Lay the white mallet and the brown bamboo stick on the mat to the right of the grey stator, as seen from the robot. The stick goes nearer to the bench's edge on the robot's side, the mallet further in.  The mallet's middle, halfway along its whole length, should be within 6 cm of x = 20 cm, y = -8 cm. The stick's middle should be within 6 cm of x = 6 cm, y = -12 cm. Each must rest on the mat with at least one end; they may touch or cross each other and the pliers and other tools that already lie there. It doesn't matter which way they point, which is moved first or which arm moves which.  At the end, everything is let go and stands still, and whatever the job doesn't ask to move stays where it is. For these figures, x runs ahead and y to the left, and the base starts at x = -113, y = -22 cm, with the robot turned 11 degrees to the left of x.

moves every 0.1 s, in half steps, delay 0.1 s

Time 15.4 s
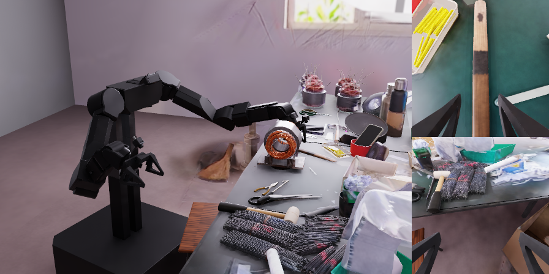C520 R456663584579538451448500415099e373694649 L614691739544581462427508432047e531673802

hold
L503506501
L504510499
L504516499
L502510499
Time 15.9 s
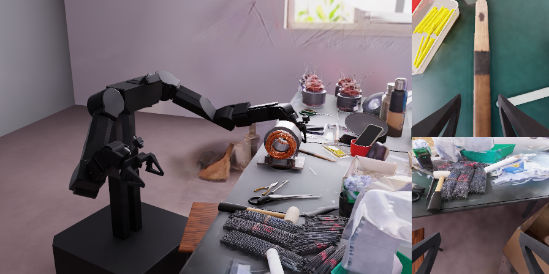C520 R456663584579538451448500415099e373694649 L615693739545581462427509432047e531673802

L501510497501500502500
L501512494
L501516494
L499518496
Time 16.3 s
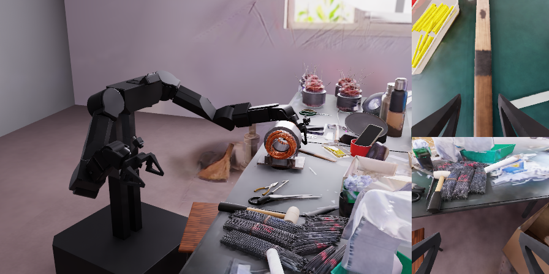C520 R456663584579538451448500415099e373694649 L615695739545581463427509432047e531673802

L499516498
L497516499
L497520499
L497524499
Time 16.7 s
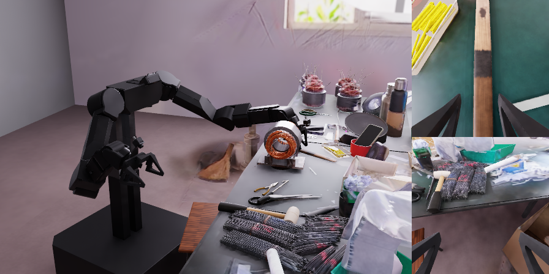C520 R456663584579538451448500415099e373694649 L616696739545581462427509432047e531673801

L496524501
L493526500
L493530500
L493534500
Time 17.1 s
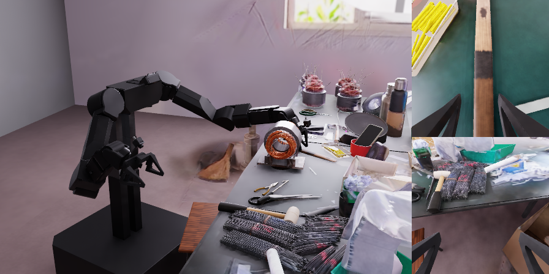C520 R456663584579538451448500415099e373694649 L616697738546580462427509432047e531673801

L491536501
L492534503
L492532503
L492534503
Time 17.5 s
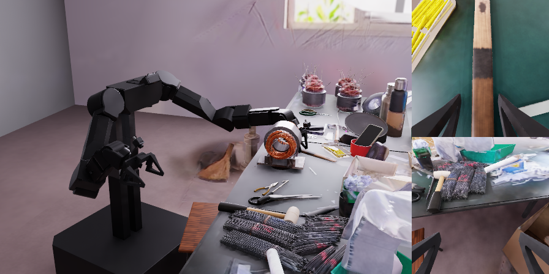C520 R456663584579538451448500415099e373694649 L616699738546580462427509432047e531673801

L500500500500500500500
L500500500
hold
L498504501
L498504501
L499502498
L499502498500500500460
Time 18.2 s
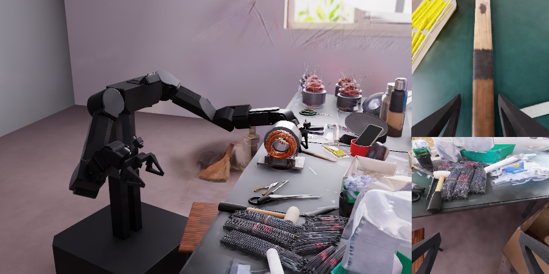C520 R456663584579538451448500415099e373694649 L617699738546580462427509432047e531673801

L499502498500500500460
L498502501500500500467
L498500501500500500475
L500500500500500500475
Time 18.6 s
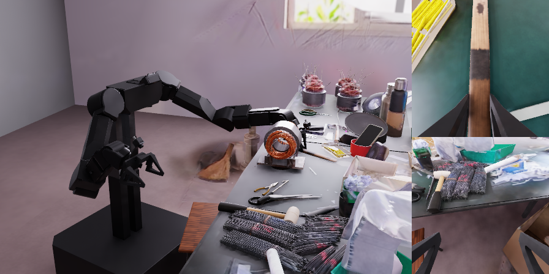C520 R456663584579538451448500415099e373694649 L616699738546580462427509432025e531673801

L500498500499500498475
L500482500
L500462500
L502434499
L505406497
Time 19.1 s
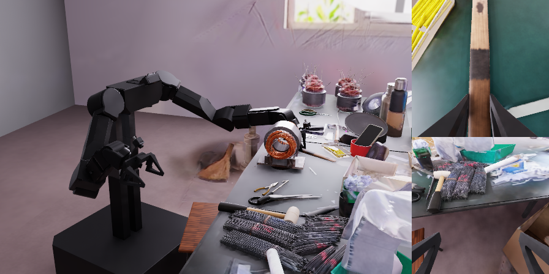C520 R456663584579538451448500415099e373694649 L615698739544583465427509432025e531672801

L508416494493500493490
L509446496493500493490
L504484502
L503492505
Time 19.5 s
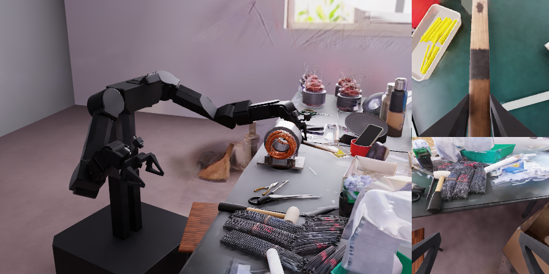C520 R456663584579538451448500415099e373694649 L616688737546581463427510432025e532670800

L503492505
L502492503
L501494502
L502494503
L501494502
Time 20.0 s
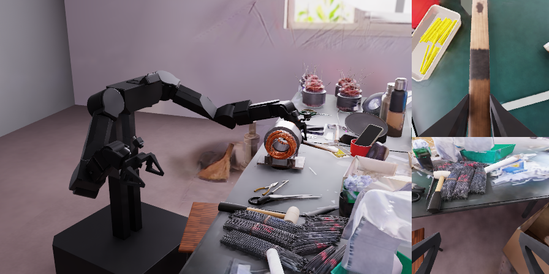C520 R456663584579538451448500415099e373694649 L616688737546580462427509432025e532670800

L502494503
L502496503
L502496503
L502496503
L501496502
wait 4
L490478507498506497490
L479456512493514493490
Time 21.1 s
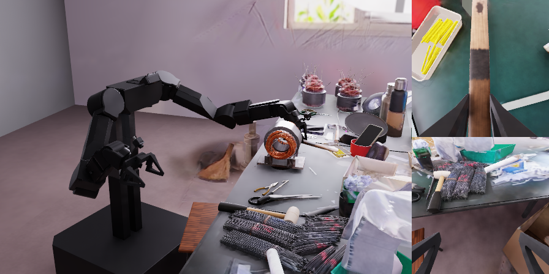C520 R456663584579538451448500415099e373694649 L615686737545580460426508433025e532670802

L466424525488520486490
L453418534487526484490
L447406533485528481490
L446402531485528481490
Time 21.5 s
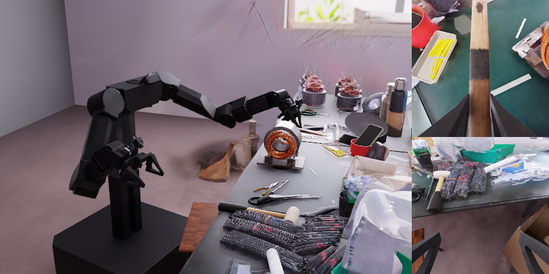C520 R456663584579538451448500415099e373694649 L607668742543570443415509447025e531671810

L438406515486530483490e496484555
L432416502487528484490e498476554
L425440478499526484490
L416450446498528487490
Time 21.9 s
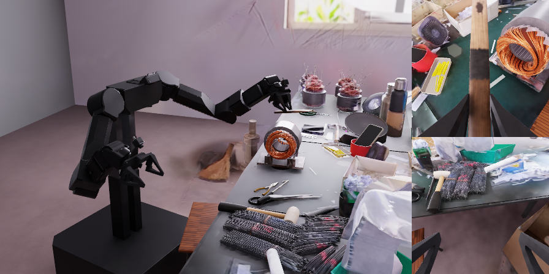C520 R456663584579538451448500415099e373694649 L594650745538560429408514463025e531669818

L409472411502524489490e509488484
L412486393505520489490e512482475
L411498391512520489490
L417498394509516492490
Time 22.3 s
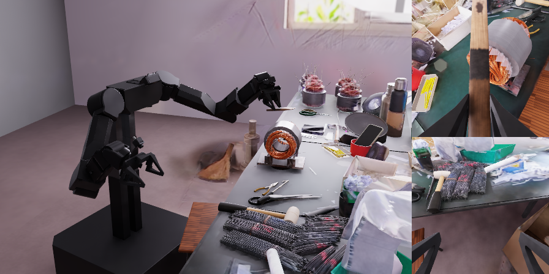C520 R456663584579538451448500415099e373694649 L579646729532560427405520475025e532666816

L415500384508516490490e515482440
L413504385507516493490e515472444
L418504396512514489490
L420500392508514490490
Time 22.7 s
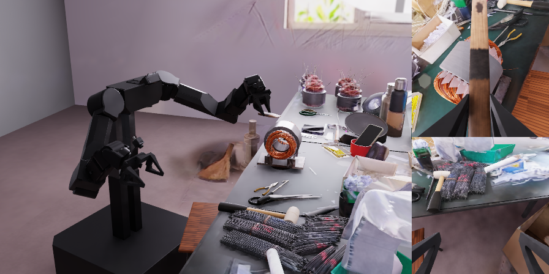C520 R456663584579538451448500415099e373694649 L565646710530563428405526483025e535662805

L411504384507516493490e509472420
L414506389509514492490e508460422
L424508397511514488490
L424512390508516490490
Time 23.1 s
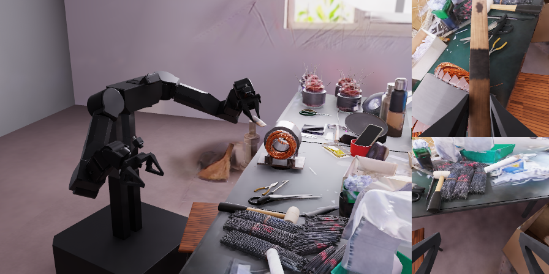C520 R456663584579538451448500415099e373694649 L550647690528565429406533493025e536658791

L432538384510518493490
L454556389513516494490e489470418
L483578403514514496490e489472433
L503590414514516493490
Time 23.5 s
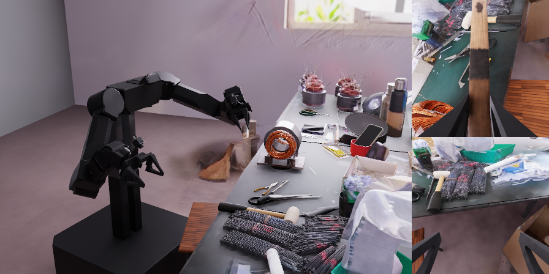C520 R456663584579538451448500415099e373694649 L538655669521566428408539508025e534655776

L522606425514514496490
L532616433517514496490
L539614440516512494490
L543612445514510496490
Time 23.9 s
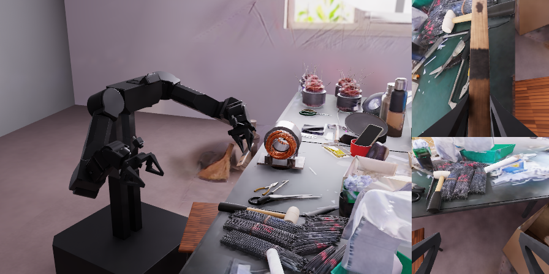C520 R456663584579538451448500415099e373694649 L542673656515569429413542524025e531652766

L532602457513508498490
L528592469513502498490
L519570485509498496490
L510556493508496497490
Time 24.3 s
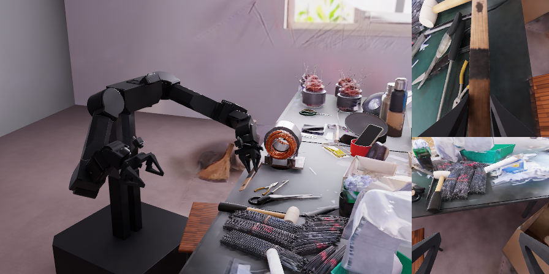C520 R456663584579538451448500415099e373694649 L547690649512573433415542530025e527651758

L499544496
L495546496
L491544497
L492540498
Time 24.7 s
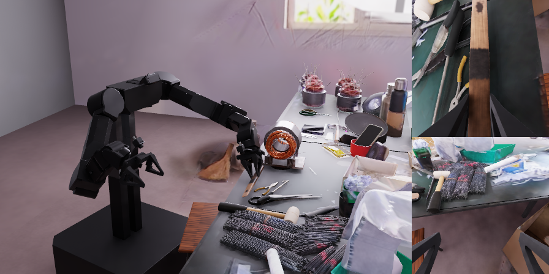C520 R456663584579538451448500415099e373694649 L548693649513573433415543530025e527651756

L493528497
L492524496
L491522497
L491522497
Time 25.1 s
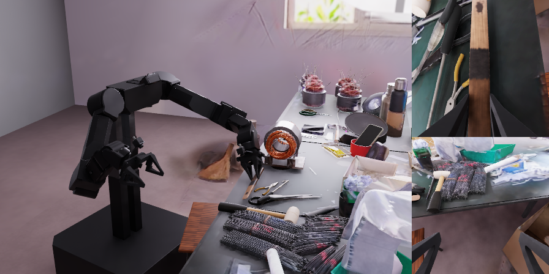C520 R456663584579538451448500415099e373694649 L548694649513573433415543530025e526652756

L491520497
L491520497
L492518498
L497510499
L501504502
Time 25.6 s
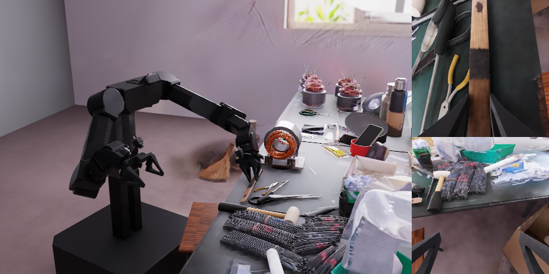C520 R456663584579538451448500415099e373694649 L547697649513574434415542531025e526653755

hold
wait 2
L499500498502500499519
L499498498500500500519
L499498498500500500517
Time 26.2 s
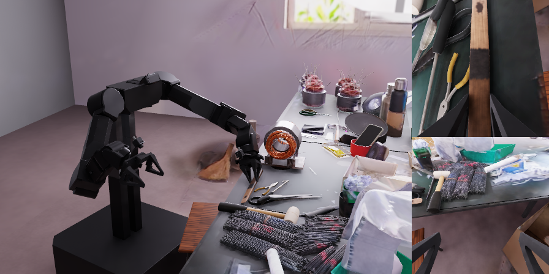C520 R456663584579538451448500415099e373694649 L547697649513574434415542531040e526653755

hold
hold
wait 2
L495480503
L486464504
